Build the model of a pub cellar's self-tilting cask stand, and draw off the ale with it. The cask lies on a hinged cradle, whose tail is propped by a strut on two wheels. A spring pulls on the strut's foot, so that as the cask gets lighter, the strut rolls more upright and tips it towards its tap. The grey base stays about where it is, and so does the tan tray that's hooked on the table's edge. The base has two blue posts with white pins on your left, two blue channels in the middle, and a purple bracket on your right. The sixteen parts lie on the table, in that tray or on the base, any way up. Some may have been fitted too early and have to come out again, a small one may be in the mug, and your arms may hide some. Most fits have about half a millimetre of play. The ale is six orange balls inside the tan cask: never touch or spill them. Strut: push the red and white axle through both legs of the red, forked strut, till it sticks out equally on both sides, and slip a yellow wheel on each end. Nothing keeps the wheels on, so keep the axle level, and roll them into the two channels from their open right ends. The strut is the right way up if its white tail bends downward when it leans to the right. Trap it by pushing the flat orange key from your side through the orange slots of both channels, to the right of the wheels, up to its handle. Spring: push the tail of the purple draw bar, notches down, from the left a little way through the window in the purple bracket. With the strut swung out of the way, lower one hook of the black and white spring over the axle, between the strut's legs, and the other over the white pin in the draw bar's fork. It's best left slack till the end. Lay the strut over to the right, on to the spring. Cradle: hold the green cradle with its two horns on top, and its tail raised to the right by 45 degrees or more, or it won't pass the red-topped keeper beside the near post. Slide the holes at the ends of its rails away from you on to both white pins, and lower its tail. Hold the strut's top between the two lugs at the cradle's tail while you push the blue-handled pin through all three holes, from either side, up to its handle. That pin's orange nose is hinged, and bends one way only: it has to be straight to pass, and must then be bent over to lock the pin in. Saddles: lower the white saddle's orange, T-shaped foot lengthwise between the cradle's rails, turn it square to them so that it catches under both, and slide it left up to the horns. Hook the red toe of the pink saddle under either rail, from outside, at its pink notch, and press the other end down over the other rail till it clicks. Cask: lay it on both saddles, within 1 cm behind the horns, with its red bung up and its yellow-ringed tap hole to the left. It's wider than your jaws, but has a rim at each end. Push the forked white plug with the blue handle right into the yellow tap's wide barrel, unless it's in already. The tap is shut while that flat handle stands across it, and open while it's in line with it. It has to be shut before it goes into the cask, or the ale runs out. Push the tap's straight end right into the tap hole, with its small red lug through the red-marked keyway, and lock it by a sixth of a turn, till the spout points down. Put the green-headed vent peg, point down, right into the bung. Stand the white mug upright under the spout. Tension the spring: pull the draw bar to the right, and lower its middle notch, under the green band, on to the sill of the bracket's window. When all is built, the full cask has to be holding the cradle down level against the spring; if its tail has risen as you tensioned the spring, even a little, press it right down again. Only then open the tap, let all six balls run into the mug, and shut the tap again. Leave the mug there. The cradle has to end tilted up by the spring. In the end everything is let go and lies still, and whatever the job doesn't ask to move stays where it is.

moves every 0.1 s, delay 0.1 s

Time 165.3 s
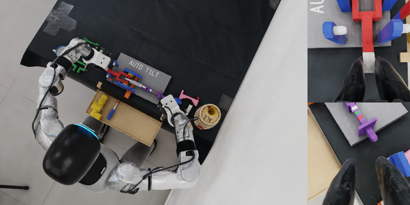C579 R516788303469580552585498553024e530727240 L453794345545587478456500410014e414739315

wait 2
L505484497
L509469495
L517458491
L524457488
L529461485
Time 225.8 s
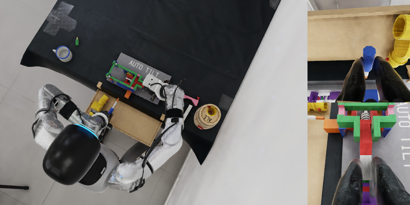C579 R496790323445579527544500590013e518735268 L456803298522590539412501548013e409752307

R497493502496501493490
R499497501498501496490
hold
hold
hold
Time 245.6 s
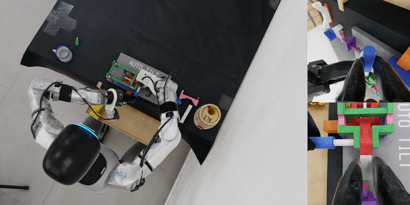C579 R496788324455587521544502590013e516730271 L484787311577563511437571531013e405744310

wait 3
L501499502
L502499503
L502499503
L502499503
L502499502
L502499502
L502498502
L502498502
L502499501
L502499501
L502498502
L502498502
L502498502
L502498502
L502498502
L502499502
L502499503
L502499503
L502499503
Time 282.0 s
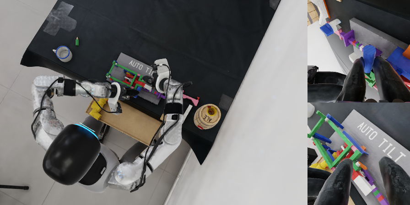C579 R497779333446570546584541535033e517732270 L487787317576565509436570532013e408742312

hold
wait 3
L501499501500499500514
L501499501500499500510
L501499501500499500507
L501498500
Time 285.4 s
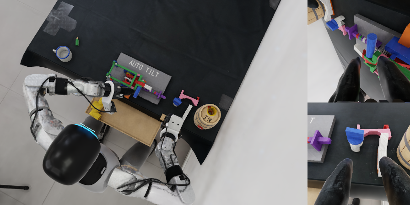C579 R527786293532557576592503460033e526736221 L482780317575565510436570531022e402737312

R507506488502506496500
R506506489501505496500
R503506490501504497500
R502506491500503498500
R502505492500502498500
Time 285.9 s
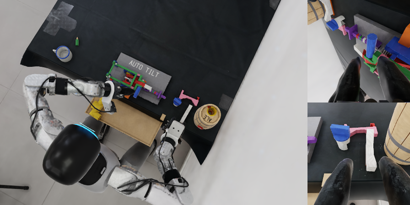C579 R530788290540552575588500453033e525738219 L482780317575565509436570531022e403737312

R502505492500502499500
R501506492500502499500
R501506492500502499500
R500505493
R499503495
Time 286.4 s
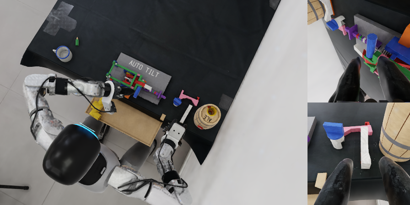C579 R531789288544550575586500450033e524739218 L482780317575565509436570531022e403737312

R498503496
R497503496
R497503496
R497503496
R498502497
R498501499
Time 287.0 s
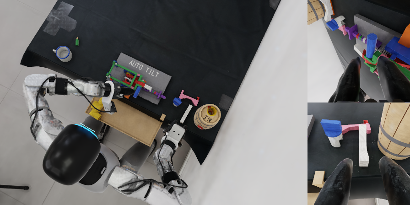C579 R531790287544551574586499450033e524739218 L482780317575565509436570531022e403737312

R499500499
hold
hold
hold
hold
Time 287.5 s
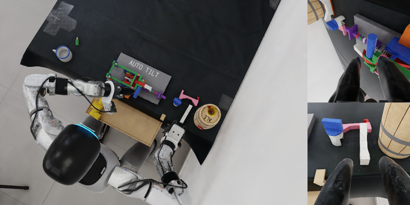C579 R531790287544551574586499450033e524740218 L482780317575565509436570531022e403737312

R503504504
R505508507
R507511508499501499500
R506511506
R505509505
R504505503
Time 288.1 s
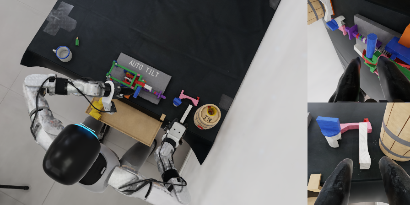C579 R532793290545551574586498449033e524743220 L482780317575565509436570531022e403737312

R503504504
R503505505
R503506505
R503506504
R503504504
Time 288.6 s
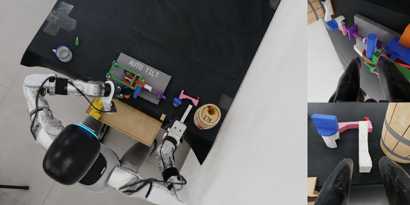C579 R533795291545551574586498449033e523744221 L482780317575565509436570531022e403737312

R502503503500500499467
R501502501500500500467
R501500501500500500480
R501500501500500500487
R501500501500500500488
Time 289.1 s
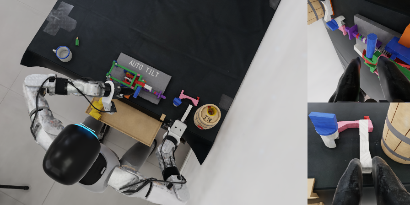C579 R534796292545551574586497449013e523745221 L482780317575565509436570531022e403737312

R501500501500500500488
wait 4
R500494500
R500489500
R499478501
R499470501
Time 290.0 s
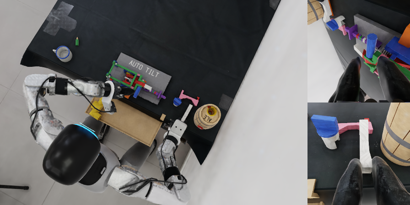C579 R534793292544551574587497450013e524743221 L482780317575565509436570531022e403737312

R499477501
R498488502
R498497502
R500498501
R500498500
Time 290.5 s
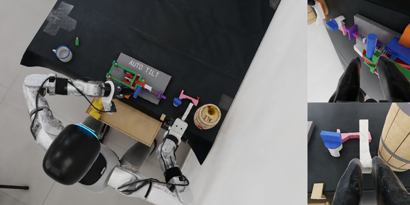C579 R534787292544551574587497450013e525739220 L482780317575565509436570531022e403737312

R500498501
R500498500
hold
hold
hold
hold
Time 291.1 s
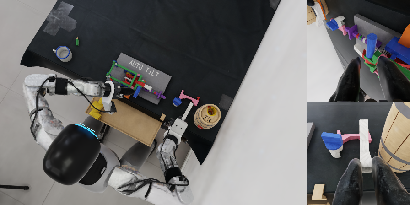C579 R534787292544551574587497450013e525736220 L482780317575565509436570531022e402737312

R496487496501495501490 L496495502495496499500
R491474492502491502490 L493491504489492499500
R480468497503486504490 L491489505485489498500
R469470507504483506490 L492489505484488498500
R464476515503481506490 L492491505484488498500
R463481517502481504490 L492491506484487498500
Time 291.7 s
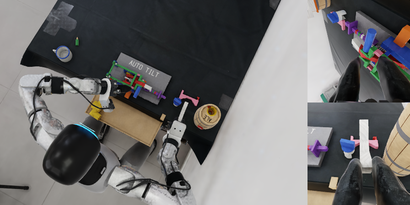C579 R526775292527550582595502468013e526727218 L478777318575565508434575508022e399735311

R462486519502481503490 L492492506484487498500
R462490519501481502490 L492492506484488498500
R473495513500487501490 L495494504489492498500
R474498514499488501490 L494495505489492498500
R471499518499487500490 L493495506488490499500
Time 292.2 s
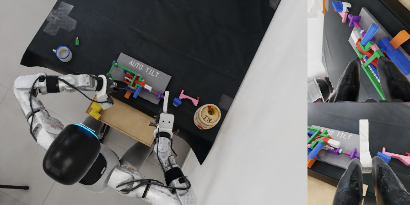C579 R513770299506548587599504491013e527728221 L475775320576565506436575483022e396733309

R475499516500489501490 L494495506490492499500
R476502515498489500490 L495495506490491499500
R474503518498488499490 L493496506488490499500
R478503516499490499490 L493497506490491499500
R479507515498490498490 L493497506489491499500
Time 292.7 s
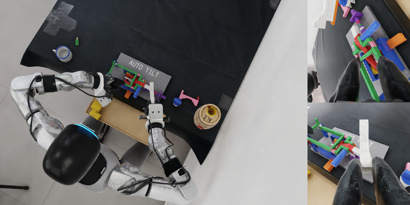C579 R499769308488547588599506511013e528736229 L473773322576565505441572463022e394732308

R476507519498489498490 L493496506488490499500
R479504517499491498490 L494497506491492499500
R480507516498491497490 L494497506490491499500
R478508520499490497490 L492497507488490499500
R480505519500491498490 L493497506490491499500
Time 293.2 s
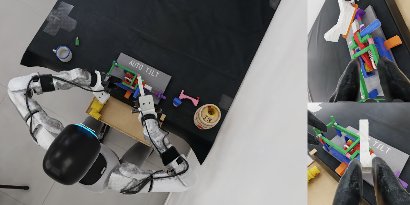C579 R489770315476548585597505525013e527742239 L470773323576565504448565445022e393731307

R482509519499492497490 L493497506490491499500
R478509522499491497490 L493497506488490498500
R481506519499493497490 L494497506490492499500
R483509519499494496490 L493497507489491499500
R481510523499493496490e485510526 L492497507488490499500
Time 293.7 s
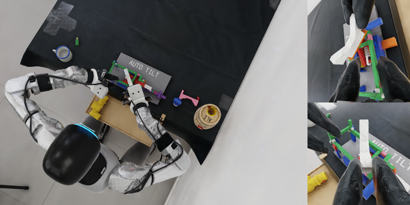C579 R481774322469550581594502535013e523746250 L468772324577564502456556430022e391729306

R484507519500495497490 L493498507491491499500
R491507516500497497490 L494498507490491499500
R493505517501498498490 L492498507488490499500
R493503514 L490498508485487499500
R495501507 L490498509484487498500
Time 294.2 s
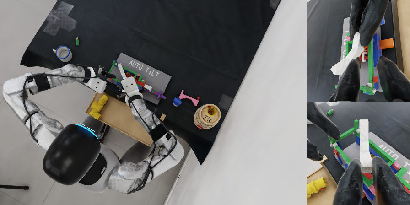C579 R474778329463552577591502542013e519749257 L465772326577563502467542415022e390729305

R499497504 L490499509484487498500
R498496503 L490499509484487498500
R498496503 L490499509484487499500
R498496503 L490499509484486499500
R498496502 L489500509485487499500
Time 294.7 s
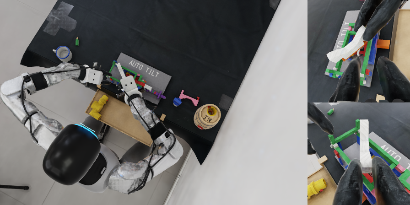C579 R474778330464551578591501541013e518749258 L461773329579562501485520403022e389728304

R499498501 L490501508487488499500
L492500507490491499500
L494501506492492499500
L494501506493493500500
L494502506493493500500
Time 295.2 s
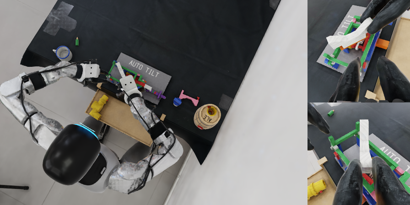C579 R474777330464551578591501542013e518749258 L458774330580561501498505400022e388728304

L494502506493494499500
L495502505494495499500
L497500504497496499500
L499499502
L499499502
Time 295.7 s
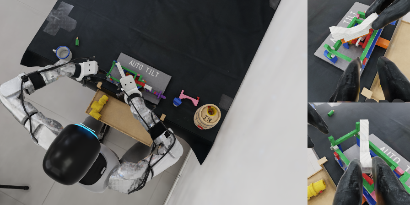C579 R474777330464551578591501542013e518749258 L457775331580560501503498400022e388728303

L499498502
L499498502
L499499502
hold
hold
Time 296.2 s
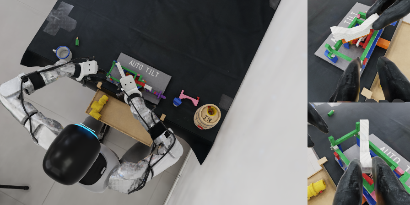C579 R474777330464551578591501542013e518749258 L457774332580560502504498400022e388728303

hold
R499501500
R499502500499498501490
hold
R501502500
R503502501
R503501501
R502501500
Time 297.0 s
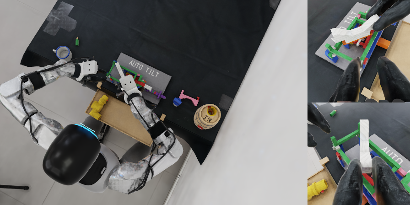C579 R473777330462551577590502543013e518749258 L457774332580560502504498400022e388728303

hold
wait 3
R500504500
R500506500
R500508500
R499509499
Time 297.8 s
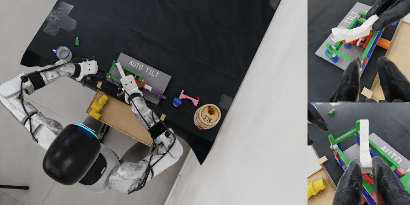C579 R474779330463551577590501543014e518749258 L457774332580560502504498400022e388728303

R499509499
R499508500
R499507500
R499505500
R499503499
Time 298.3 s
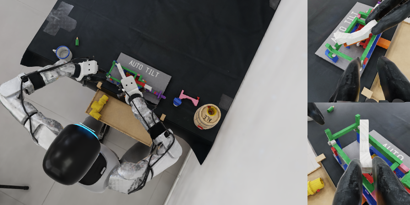C579 R474781330463551577590501543014e518750258 L457774332580560502504498400022e388728303

R498502499
R498501499
R498501499
R498501499
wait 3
R499502500
R499503500
R500503500
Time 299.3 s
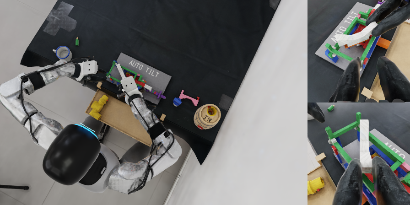C579 R473782330462551577590502543014e517751258 L457774332580560502504498400022e388728303

R502502501
hold
hold
hold
R501500500500501500514
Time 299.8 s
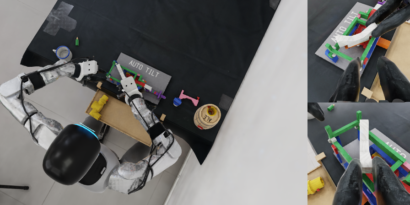C579 R474783330462551577590502543014e517751258 L457774332580560502504498400022e388728303

R500500500
hold
R499500500500500501492
R499500500500500501491
R500500500500500500494
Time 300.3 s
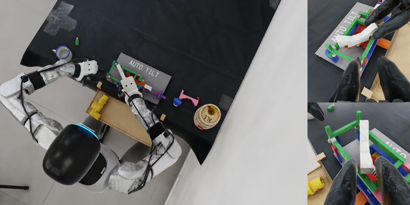C579 R473783330462551577590502543018e517751258 L457774332580560502504498400022e388728303

hold
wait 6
R498500500500505501500
R496500500500511501500
R494499500500515501500
R493498500500515501500
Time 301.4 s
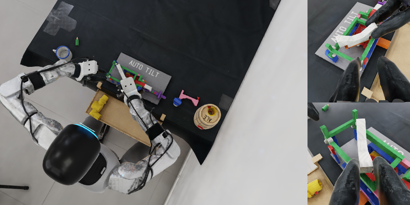C579 R473783330471551581594501533017e515753258 L457774332580560502504498400022e388728303

R495499500500511501500
R495500500500511501500
R494499500500512501500
R496500500500510501500
R497500499500505501500
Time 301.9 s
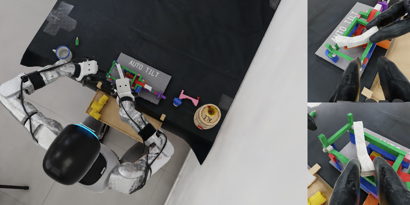C579 R471783331486551585599502516017e511757259 L457774332580560502504498400022e388728303

R498500499
hold
R498500499
R498500499
R498500499
R498500499
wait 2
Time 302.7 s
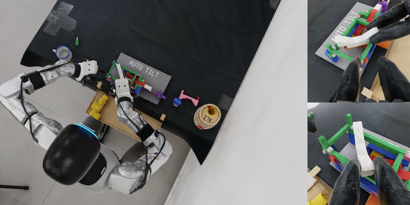C579 R471783330487551585599502514017e509759259 L457774332580560502504498400022e388728303

hold
R496500500499504500500
R493500501499509501500
R494500500499507501500
R499501501499509499500
R498501502500511499500
R499501501500509499500
